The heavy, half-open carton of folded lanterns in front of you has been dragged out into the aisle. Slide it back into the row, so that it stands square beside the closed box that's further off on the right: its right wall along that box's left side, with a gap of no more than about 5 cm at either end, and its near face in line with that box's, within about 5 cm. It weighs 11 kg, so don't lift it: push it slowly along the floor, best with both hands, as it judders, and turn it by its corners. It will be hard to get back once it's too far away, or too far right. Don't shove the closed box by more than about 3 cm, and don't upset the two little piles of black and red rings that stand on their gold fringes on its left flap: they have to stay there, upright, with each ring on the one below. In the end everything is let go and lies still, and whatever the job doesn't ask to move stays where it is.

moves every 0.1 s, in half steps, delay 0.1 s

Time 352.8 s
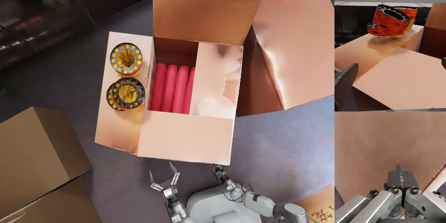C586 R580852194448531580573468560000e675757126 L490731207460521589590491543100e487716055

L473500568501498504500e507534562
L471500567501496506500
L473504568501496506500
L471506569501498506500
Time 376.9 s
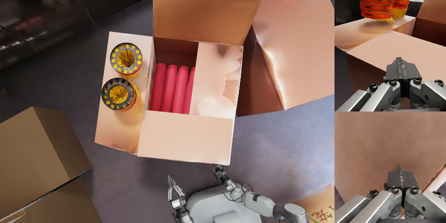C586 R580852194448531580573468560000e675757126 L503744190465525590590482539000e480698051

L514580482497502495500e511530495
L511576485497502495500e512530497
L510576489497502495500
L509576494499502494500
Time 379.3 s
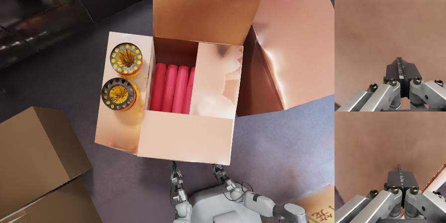C586 R580852194448531580573468560000e675757126 L513830193483535592588464531000e512744057

L499560521
L501548522498500499500
L505538519499502496500
L505528513
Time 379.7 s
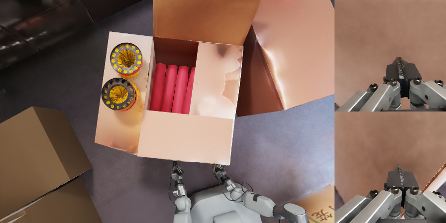C586 R580852194448531580573468560000e675757126 L513840197484536592587462531000e519750063

L504524509
L507520511e528514512
L507518511e527514510
L502516508499498496500
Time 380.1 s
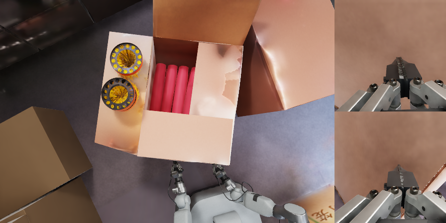C586 R580852194448531580573468560000e675757126 L514844199484536592587461530000e522752067

L502514508
L504510509
L506512509
L504510507
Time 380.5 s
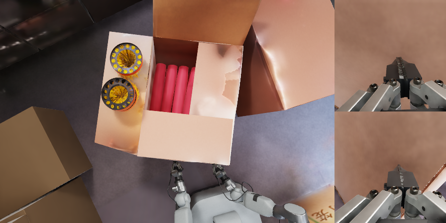C586 R580852194448531580573468560000e675757126 L513846200484537591587461531000e524753068

L503504505
L505502503
L507500502
L507500502
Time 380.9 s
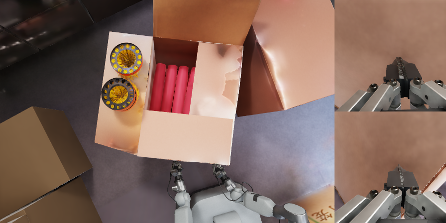C586 R580852194448531580573468560000e675757126 L513847200484537591586461531000e525754070

L505500503
L507500502
L504500501
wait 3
R499480504 L500492508
R500458510 L497484515
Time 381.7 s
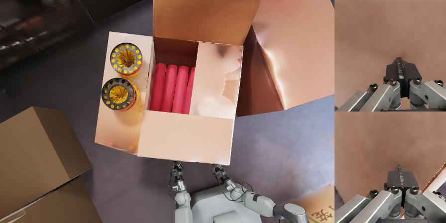C586 R581851194448532580573468560000e676757126 L514847201484537591586460531000e525754070

R502464516498506499500 L500480516498504499500
R500480516495512497500 L504482516
R499490513496508499500 L506484515
R503492514 L512486516
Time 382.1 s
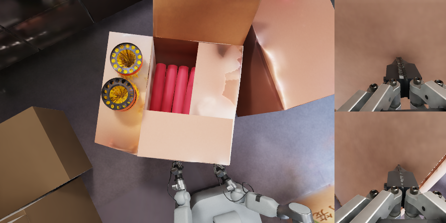C586 R581847196453534581575468557000e680756128 L514844203485539591586460531000e523753069

R518490533502504500500 L518476524504504499500
R527486551506508501500 L525466535510506498500
R537480567510512500500 L533454545514506497500
R547474585512516497500 L542442556516508496500
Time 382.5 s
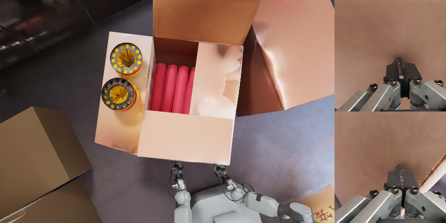C586 R582847197452534581575468558000e681755128 L514844203485539591586460531000e523753069

R560472597512516497500 L551438560516506496500
R573472608512516497500 L561434566516506496500e526512514
R580470612512516497500 L568434568516506496500e530514513
R581470616512516497500 L566432569517504494500
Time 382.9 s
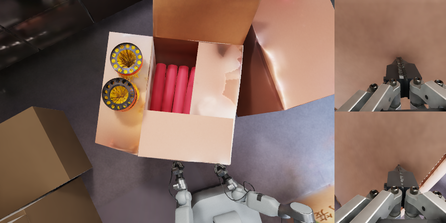C586 R583847198452534581575467558000e682755128 L515844203485539591586461532000e524753069

R500500500500500500500 L500500500500500500500
R500500500500500500500 L500500500
R496496507 L504494507
hold
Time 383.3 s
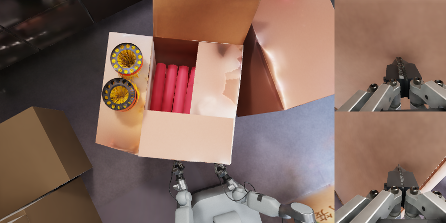C586 R583847197450534580574468559000e682755128 L516844203485539591586460532000e524753069

R495500497
hold
hold
R498504490 L496506493
R496506484 L495510489
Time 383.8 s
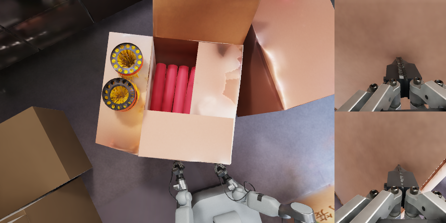C586 R583847196451534580574468559000e682755128 L516844203485539591586460531000e524753068

R494508483 L494514485
R495506487 L496512484
R497504488 L497512486
R497504486 L497512486
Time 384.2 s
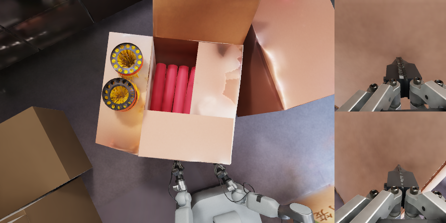C586 R582848194451534580574468559000e681756127 L515846201485539591586460531000e525753068

R494504485 L497512486e517506494
R495504489 L497510488e517506494
R497502495 L496508493
L497504495
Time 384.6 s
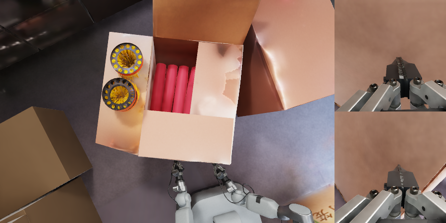C586 R582848192450534580574468559000e681756126 L515847199485539591586460531000e526754067

hold
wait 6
R503496514 L502492516
R505490530 L503484530
R510490533500504500500 L506476534
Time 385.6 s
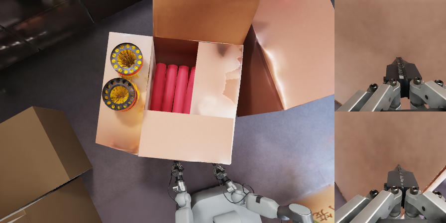C586 R581848193450534580574468560000e681756127 L515847200485540590586461532000e527754067

R511490528500506498500 L508478525504500501500
R506494517 L510484516
R507492521 L510486516
R521490538504506501500 L516476523506502499500
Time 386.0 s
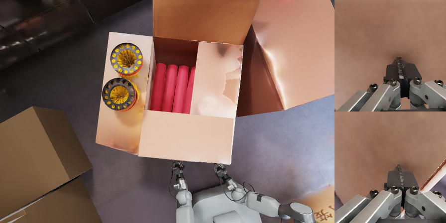C586 R583847197452535580575468558000e682755128 L516844204484539591586461532000e527754069

R531484552508510500500 L522466534510504498500
R539480569510512498500 L532454546512506497500
R550474587510516498500 L538442557516506496500
R562472596510516498500 L547438561516506496500
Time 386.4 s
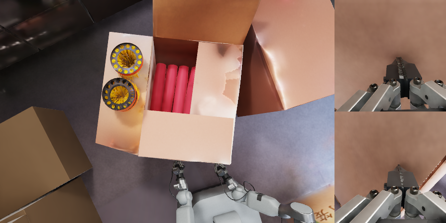C586 R583847198452534581575468558000e682755128 L516844204484539591586460532000e527754069

R575470608512516497500 L557434567516504496500
R583470614512516497500 L564432569518504498500
R586470617512516497500 L566432569518506498500
R500500500500500500500 L500500500500500500500
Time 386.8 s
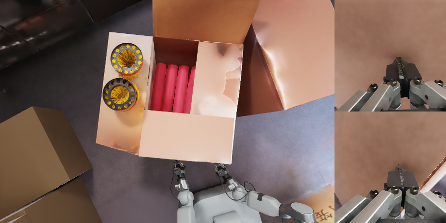C586 R584846198450534580574468559000e683755129 L517844204482539590585460534000e527754068

R500500500500500500500 L500500500500500500500
R511494522 L503488514
R510498514 L501494506
R503500503
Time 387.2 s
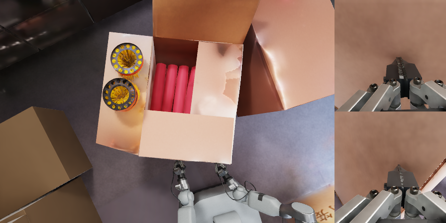C586 R583847197450534580574469560000e683755129 L517844203482539590585460534000e528755068

R503498503 L499498502
R500502498 L497504495
R498504492 L497510488
R497504486 L499514486
R496504484 L499514486
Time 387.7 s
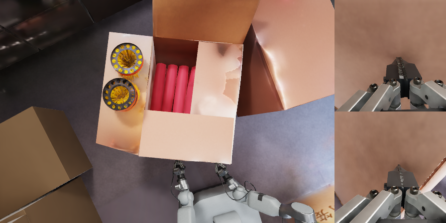C586 R583847197450534580574469559000e683755128 L516845202482538590585461534000e528755068

R496506484 L499512486
R496506484 L499514486
R496506482 L499514486
R497504486 L498510490
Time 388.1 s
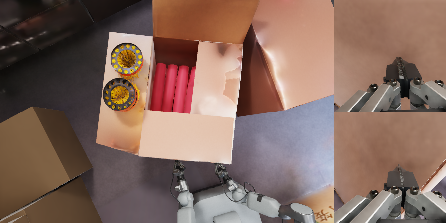C586 R583848195450534580574469559000e682755127 L516847200482538591585461534000e529755067

R496502493 L498506492e513504493
R497502495 L499502496e513504495
R497502495 L499504496
R499502496
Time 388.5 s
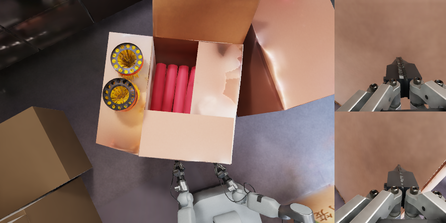C586 R583848194450534580574469559000e682755127 L516847199481539590585461534000e530755067

R499500496
R499500496
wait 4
R500498510 L497492513
R501494522 L496482528
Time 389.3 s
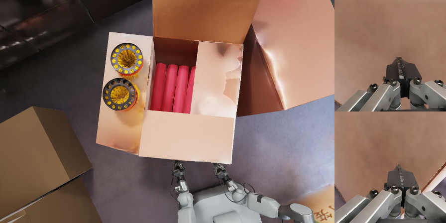C586 R583848193450534580574469560000e682755127 L516848199482540590585461535000e530755067

R505492528500504498500 L500474533502504501500
R508492527501506498500 L502474526504506501500
R507492521 L504482516
R509494520 L508484517
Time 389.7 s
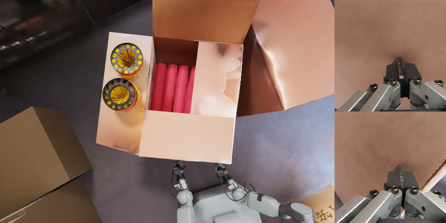C586 R583847197452534581574468558000e682755128 L517844204484538591586460532000e529755068

R521490538504506499500 L514472525506504499500
R529486553506510499500 L521460536510506498500
R539482569508512498500 L530448548514506499500
R550476587510514498500 L539434561516506498500
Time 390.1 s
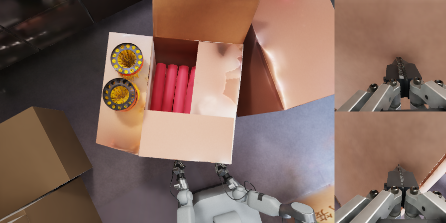C586 R584847198452534581575468558000e683755129 L517844204484539591586460532000e529755068

R565474600512516497500 L549424568518506498500
R581472614512516497500 L562412580522506497500
R586470619512516497500 L567412581522506497500
R582470620512516497500 L564412579522506497500
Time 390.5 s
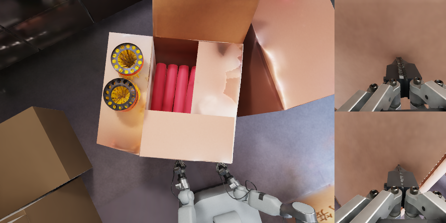C586 R587847199452534581574466558000e684754129 L519845203484539591585460533000e529755068

R500500500500500500500 L500500500500500500500
R500500500500500500500 L500500500500500500500
R500498518 L495486515
R500500508 L494490508
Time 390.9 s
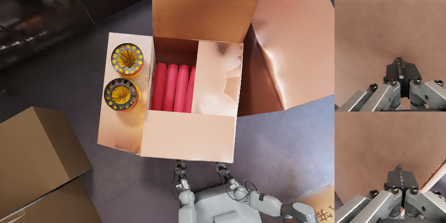C586 R586847198451534581574467559000e684754129 L519844204483539591585460533000e530755067

L492498500
L494498501
L494498501
L494496501
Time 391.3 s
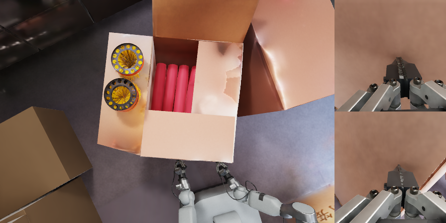C586 R586847198451534581574467558000e684754129 L519845203483539590585460534000e530755068

L494496501
L496496501
L499496502
hold
